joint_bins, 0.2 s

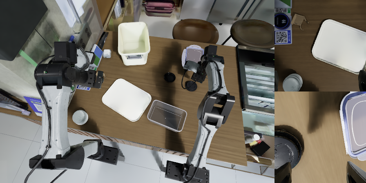R joints -1 140 128 -60 -3 -77, 549 -231 67, 30 4 -95, 93 -24 28, 67. L joints 13 76 99 -84 5 11, 273 277 320, 49 1 -87, 1 -100 -1, 98. Camera -11 -10 873, 42 13 -90, 22 -98 -4

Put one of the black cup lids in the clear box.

125 120 115 122 120 149 211 128 128 128 128 128 128 253
